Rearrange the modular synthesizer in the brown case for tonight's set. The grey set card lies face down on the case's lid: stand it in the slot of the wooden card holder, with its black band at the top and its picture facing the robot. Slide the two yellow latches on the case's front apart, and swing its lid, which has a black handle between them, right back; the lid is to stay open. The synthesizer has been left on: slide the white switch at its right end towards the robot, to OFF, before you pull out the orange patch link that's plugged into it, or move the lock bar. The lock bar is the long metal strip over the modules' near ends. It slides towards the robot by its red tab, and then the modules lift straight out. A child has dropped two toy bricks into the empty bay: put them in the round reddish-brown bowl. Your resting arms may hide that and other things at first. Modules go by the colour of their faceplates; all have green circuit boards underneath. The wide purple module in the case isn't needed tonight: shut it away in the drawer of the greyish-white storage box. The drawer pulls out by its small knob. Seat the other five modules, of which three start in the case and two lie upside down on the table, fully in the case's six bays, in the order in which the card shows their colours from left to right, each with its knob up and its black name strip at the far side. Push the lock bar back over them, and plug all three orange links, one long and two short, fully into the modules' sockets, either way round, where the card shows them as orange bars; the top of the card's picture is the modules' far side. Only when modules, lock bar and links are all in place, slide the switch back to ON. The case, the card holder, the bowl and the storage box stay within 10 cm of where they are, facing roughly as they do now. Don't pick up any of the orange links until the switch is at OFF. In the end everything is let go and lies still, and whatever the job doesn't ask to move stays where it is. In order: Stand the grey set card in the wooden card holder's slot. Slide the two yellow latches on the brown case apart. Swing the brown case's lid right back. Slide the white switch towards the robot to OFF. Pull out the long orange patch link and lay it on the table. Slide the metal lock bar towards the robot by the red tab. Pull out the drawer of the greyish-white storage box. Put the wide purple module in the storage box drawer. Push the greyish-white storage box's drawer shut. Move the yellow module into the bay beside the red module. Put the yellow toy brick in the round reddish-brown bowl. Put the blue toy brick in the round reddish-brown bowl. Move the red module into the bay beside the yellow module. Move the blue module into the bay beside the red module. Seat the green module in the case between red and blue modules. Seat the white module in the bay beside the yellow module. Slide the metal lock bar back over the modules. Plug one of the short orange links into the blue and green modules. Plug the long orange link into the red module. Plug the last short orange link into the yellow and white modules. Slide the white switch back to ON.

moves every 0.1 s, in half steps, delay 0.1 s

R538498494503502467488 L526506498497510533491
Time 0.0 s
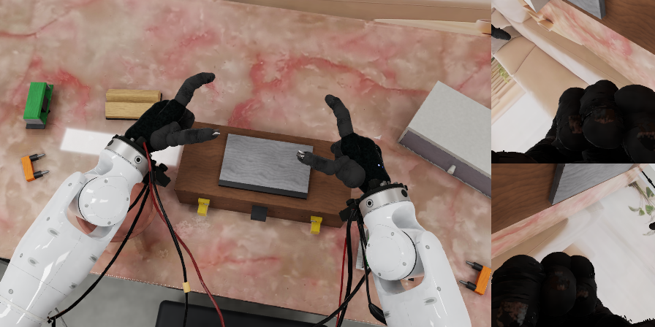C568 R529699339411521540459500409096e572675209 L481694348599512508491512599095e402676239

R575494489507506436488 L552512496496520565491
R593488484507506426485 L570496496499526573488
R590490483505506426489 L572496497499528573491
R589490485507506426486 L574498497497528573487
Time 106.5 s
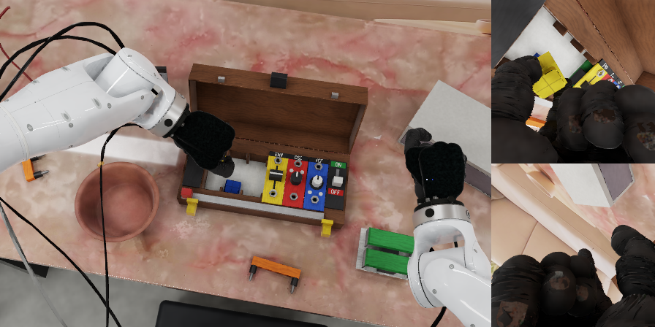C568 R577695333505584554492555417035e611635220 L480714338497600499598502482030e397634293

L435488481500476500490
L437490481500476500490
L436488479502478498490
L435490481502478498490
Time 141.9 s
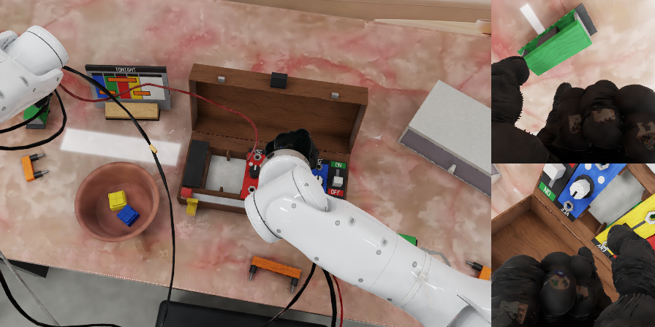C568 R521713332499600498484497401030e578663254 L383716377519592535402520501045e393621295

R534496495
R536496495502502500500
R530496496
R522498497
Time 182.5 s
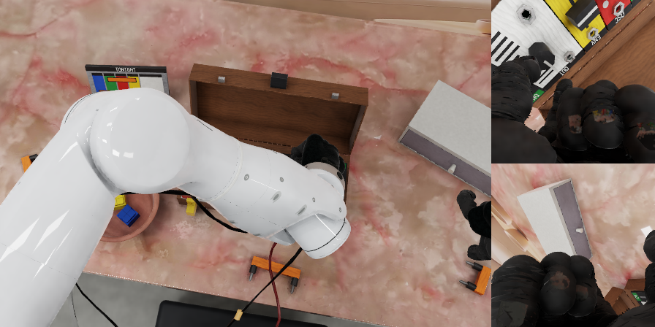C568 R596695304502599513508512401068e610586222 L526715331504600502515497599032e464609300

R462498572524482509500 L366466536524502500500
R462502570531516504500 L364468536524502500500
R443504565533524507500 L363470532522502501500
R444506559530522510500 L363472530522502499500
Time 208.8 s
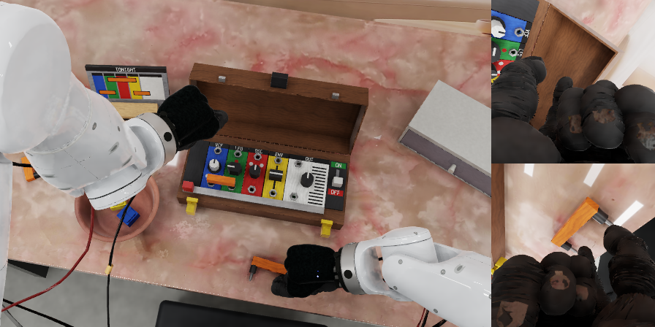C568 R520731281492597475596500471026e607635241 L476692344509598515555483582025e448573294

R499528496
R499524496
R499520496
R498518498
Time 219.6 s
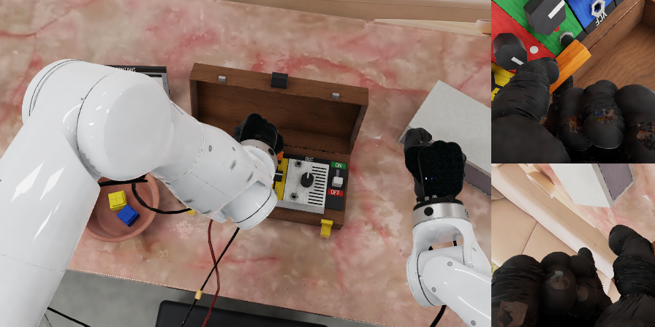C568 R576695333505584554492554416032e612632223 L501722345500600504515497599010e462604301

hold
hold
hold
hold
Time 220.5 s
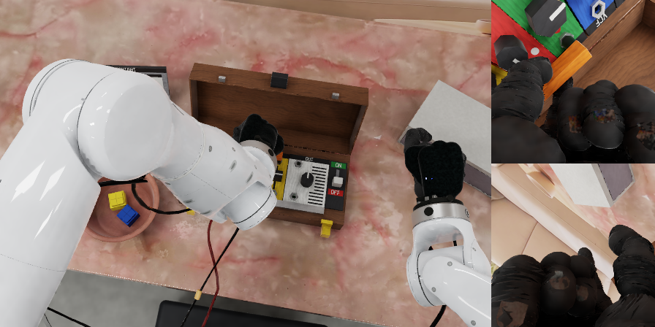C568 R576695333505584554492554416032e612632223 L501722345499600503515497599021e462602301

L502462502
L498454502
L497452505
L454462503500492502505
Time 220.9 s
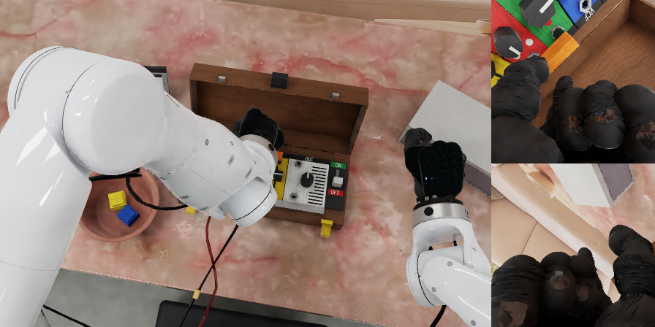C568 R576695333505584554492554416032e612632223 L501715344499600503516497599022e460597301

L411472501499486504505
L385480501499486506507
L381482503501486508506
L381486501499484508507
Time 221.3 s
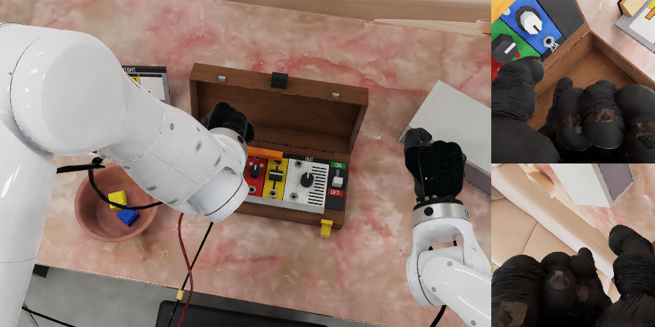C568 R576695333505584554492554416032e612632223 L480710344495600502506498600030e450589302

L383486501499484506506
L381484501501486506507
L381484499499486508505e467470493
L383490499499484508507e475476494
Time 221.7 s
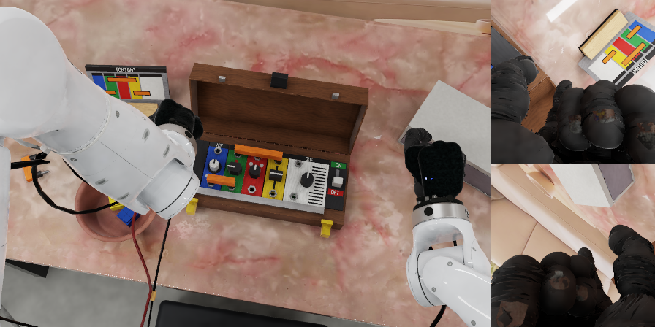C568 R576695333505584554492554416032e612632223 L460708343491600500497500600037e441585302

L383494503501486508506
L379508502499484508508
L379516500499484508506
L381526499499486506507
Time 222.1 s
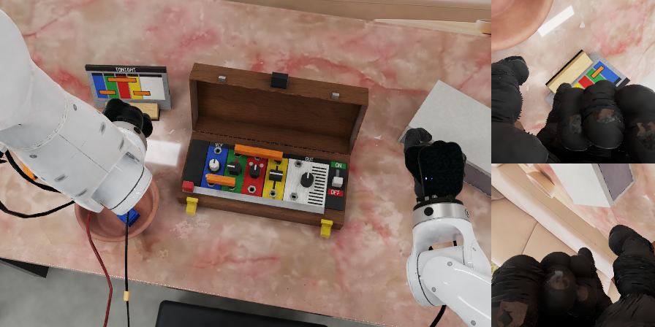C568 R576695333505584554492554416032e612632223 L433709343485599497485500599048e433584302

L379532500499486506505
L378534498499484508507
L378536498499484508505
L380536497499486508507
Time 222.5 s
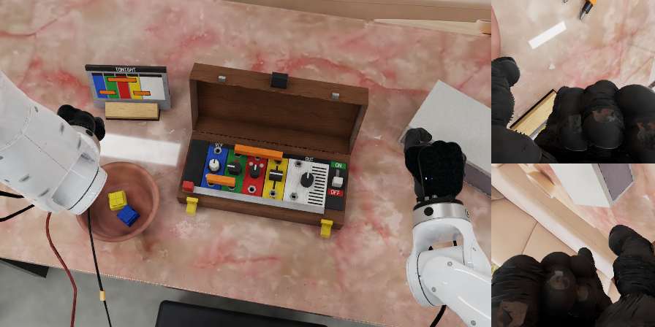C568 R576695333505584554492554416032e612632223 L410716343481598494475501597056e425589304

L378536498499486508506
L378536498499484508507
L378536498499484508505
L427522499501492506500
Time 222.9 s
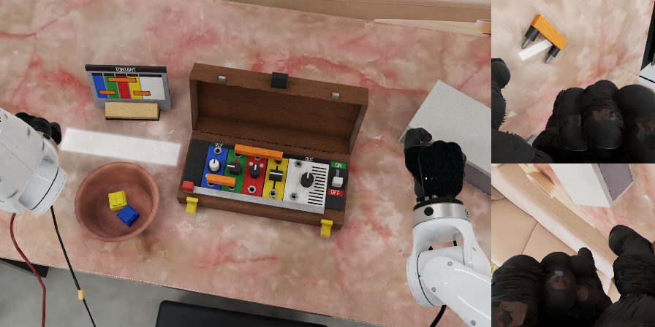C568 R576695333505584554492554416032e612632223 L386723343477597491465500594064e418596305

L474506500
hold
hold
hold
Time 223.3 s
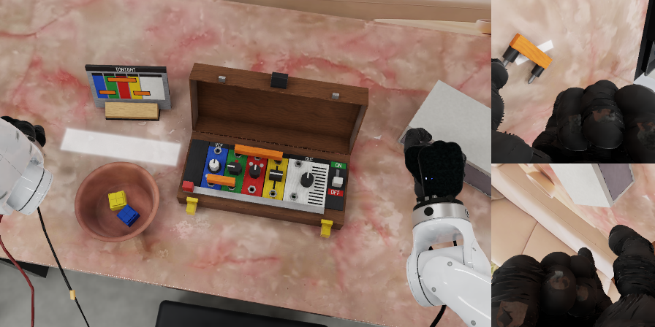C568 R576695333505584554492554416032e612632223 L383724342476597491464500593065e416600305

L497522505
L495540505
L498540500
L500534500
L500528500
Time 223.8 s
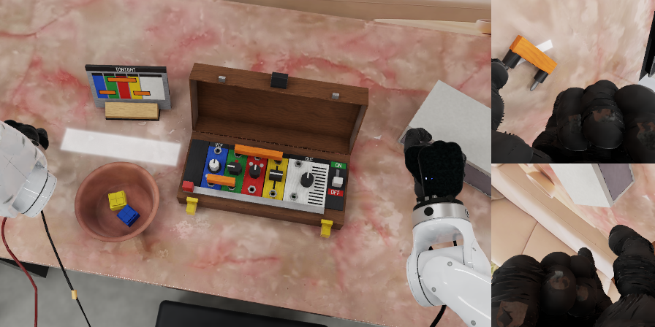C568 R576695333505584554492554416032e612632223 L382731343476597492464499593065e415606305

L500524498
L500520500
L502518500
L502516500
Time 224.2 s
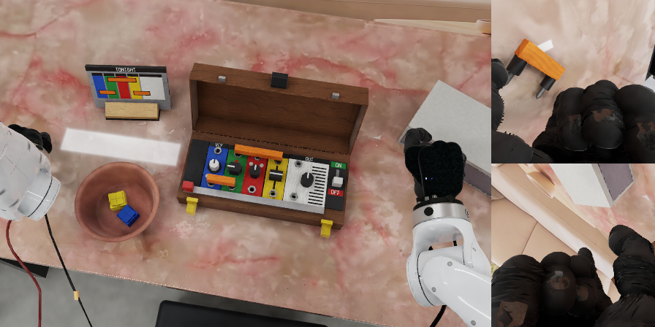C568 R576695333505584554492554416032e612632223 L382735343476597491464499593065e415610306

L502512500
L500512500500498500492
L500512500500498500492
L500508500500500500481
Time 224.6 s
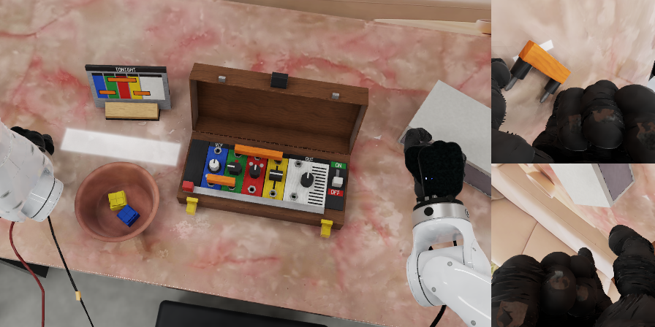C568 R576695333505584554492554416032e612632223 L382737343476597491464499593061e415612306

L500504498500500500485
L502500498500500500495
L501502496498500500495
L502502498500500500495
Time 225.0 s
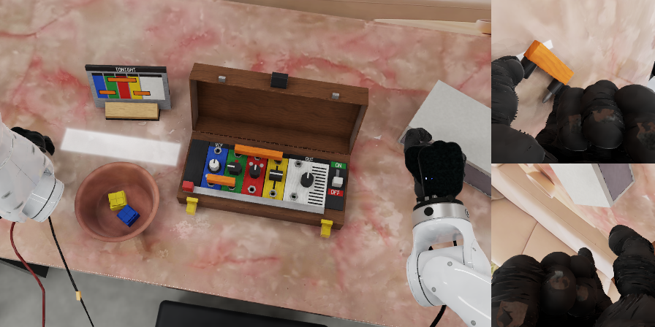C568 R576695333505584554492554416032e612632223 L382737343475597492464499593050e415612306

L502500498500500500505
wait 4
L504468499
L508434499
L541416502493494481500
L576414497486488462500
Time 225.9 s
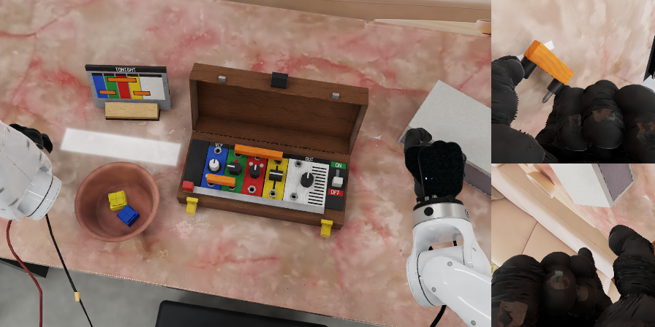C568 R576695333505584554492554416032e612632223 L385730341479597489463503593050e415604305

L595410502485486456500
L597414500485486456500
L597416500485488456500e462412449
L601416499485486456500e453426444
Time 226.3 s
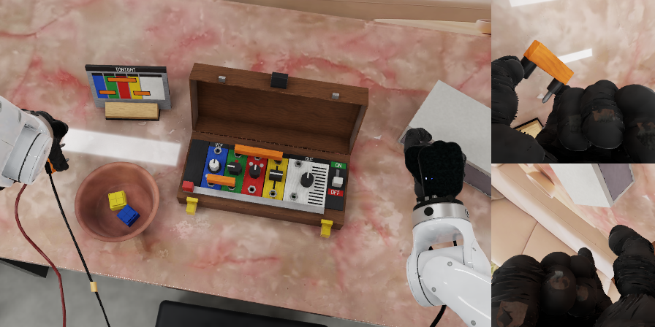C568 R576695333505584554492554416032e612632223 L404714339512596475459528587050e413582298

L603416501485486454500
Re497510490 L603418499485488454500
Re497510490 L603428499485486456500
L607438496485486456500
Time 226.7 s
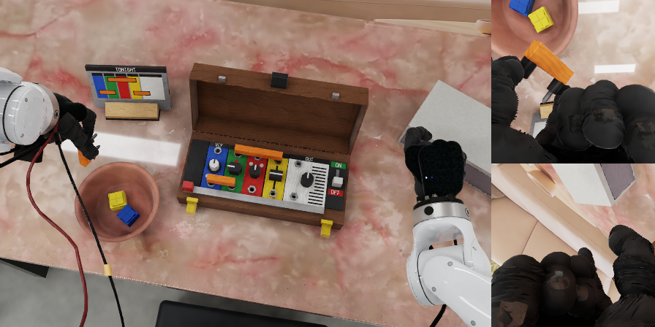C568 R576694333505584554492555417032e611633222 L425699336545582465463552577050e405572289

L613456495484486450500
R500496502 L617470495482484444500e445542496
L620488490478484445500e449564510
L626498488477482443500
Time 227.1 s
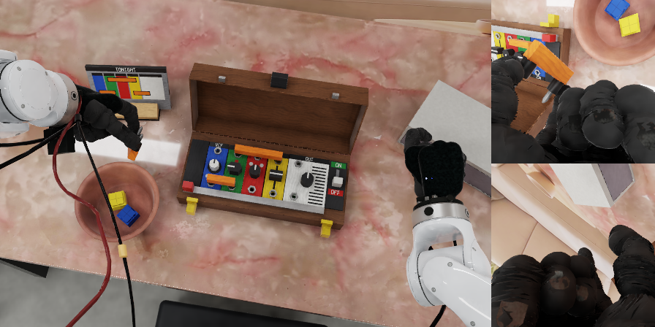C568 R577695333505584554492554416032e611633222 L449691335575554463479573565050e397576287

L625502486477484443500
L623506482475484443500
L623508482476484445500
Re497510492 L624510480476484445500e507610533
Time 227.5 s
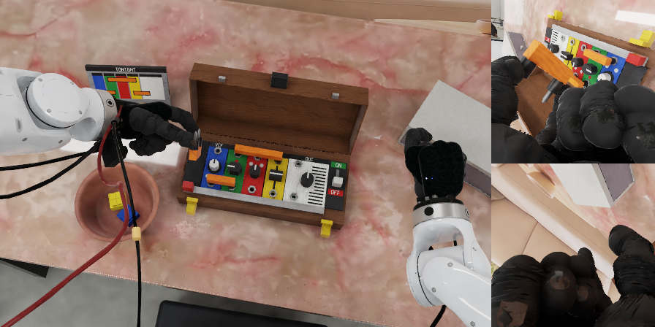C568 R577695333505584554492554416032e611633222 L479689332595506470510587548050e394593293

R459472508490484498500e501496496 L573510487485492468500e500574516
R421448516477470497500 L519510495495498491500
R407418528479464495500 L499502504
R409410530481466493500
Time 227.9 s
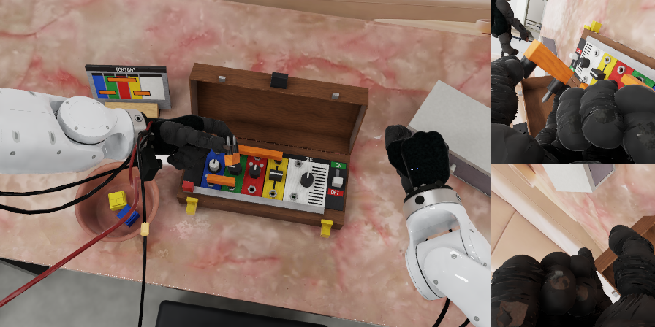C568 R563689334498591540509540409032e611633224 L488691330596490473521588543050e394603296

R407410530479466495500
R404410532479464497500
R405424528481464497500
R406442520481466497500
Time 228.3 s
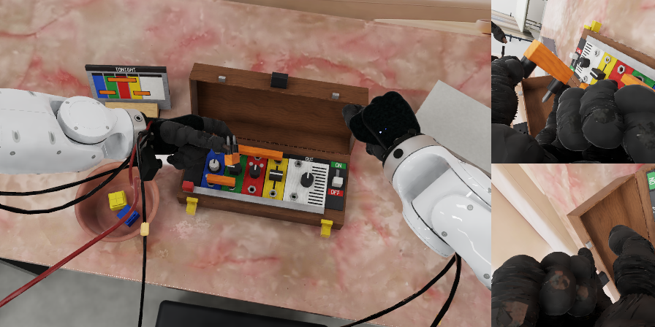C568 R543676337493598520534521408032e610634233 L488691330596490473521588543050e394603296

R421466510516470473500
R432478506556470453500
R423524471557468451500e483544494
R425550459554470452500e478554487
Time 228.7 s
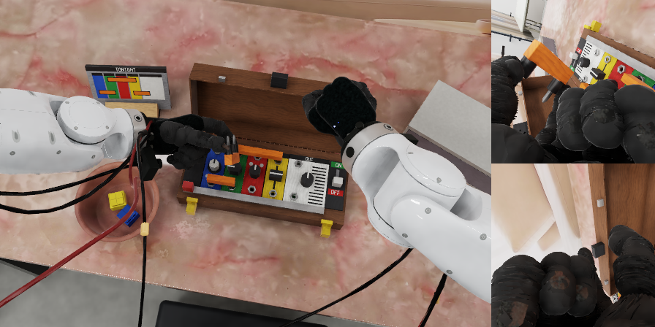C568 R530670340515586548559531425032e606639241 L488691330596490473521588543050e394603296

R426562452553470450500
R426564452557470447500
R427566454559470445500
R429568456560470443500
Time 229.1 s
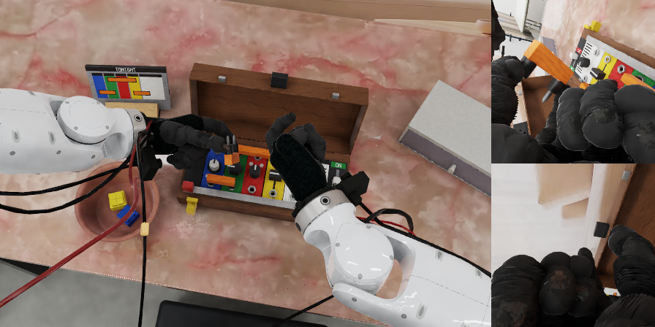C568 R518677334527555579580532450032e602647240 L488691330596490473521588543050e394603296

R431568458558470443500
R436568463557472445500
R441560468557474447496
R443556472557474447500
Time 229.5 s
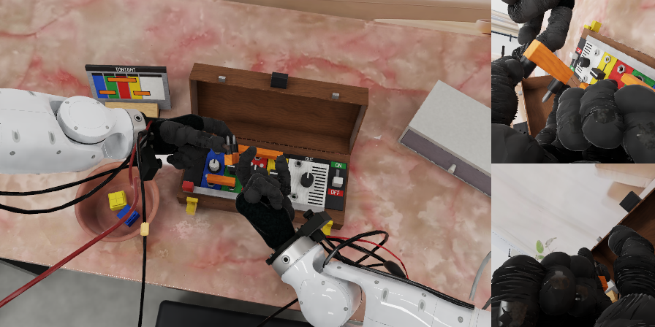C568 R505688325521505598597512479032e593653246 L488691330596490473521588543050e394603296

R431540474568466437500e388432688
R425536475575462434500e365446655
R447520486548474458500e409470584
R475504498516490487500
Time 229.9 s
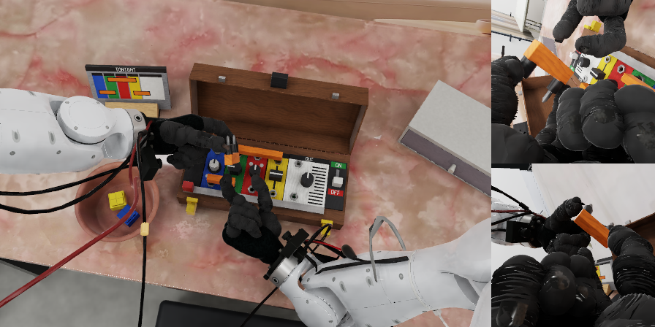C568 R493697320494459591597478497031e576645273 L488691330596490473521588543050e394603296

R494496501
hold
hold
R496494513504502501500
R494490525506504501500
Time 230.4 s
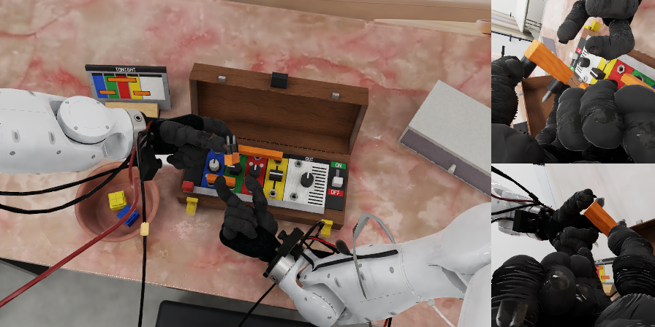C568 R492697321494457590597477496031e572644276 L488691330596490473521588543050e394603296

R495494519
R496494517e469484525
R498492516e464476530
R490486514
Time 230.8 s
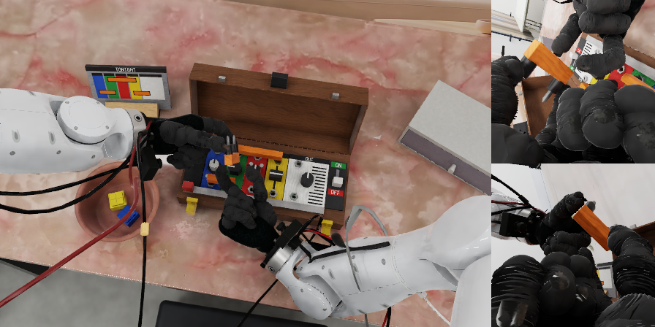C568 R492695325496456590597478494031e569643278 L488691330596490473521588543050e394603296

R494490513
R498494514
R498494514e474484518
R498492512502500500487e470482519
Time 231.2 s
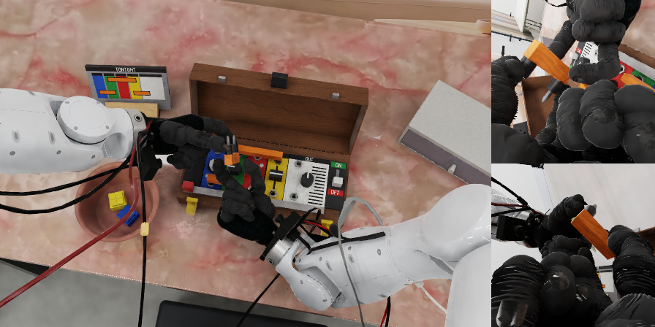C568 R492694327496456590597478494031e567640280 L488691330596490473521588543050e394603296

R491490507502496500487
R497496507500500500481
R498498502500500500485
R498498500500500500495
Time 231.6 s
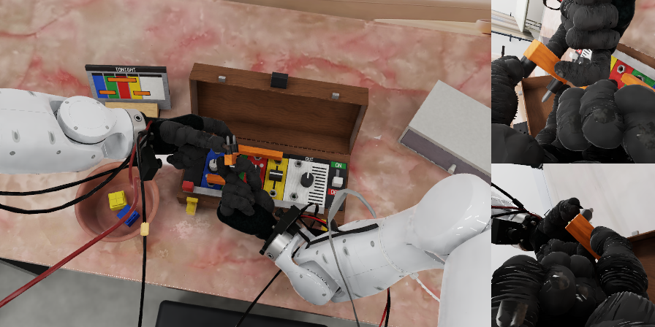C568 R491693329495456590597478494009e564638283 L488691330596490473521588543050e394603296

R498498500500500500495
R498500498500500500495
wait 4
L500500500500500500514
L500500500500500500514
L500500500500500500507
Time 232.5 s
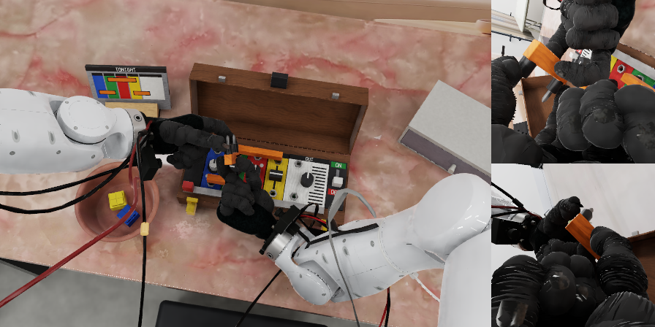C568 R491693329495456589597478494009e564638283 L488691330596490473521588543057e394603296

hold
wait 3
L498500500500500500508
L494500501500500500508
L475502508
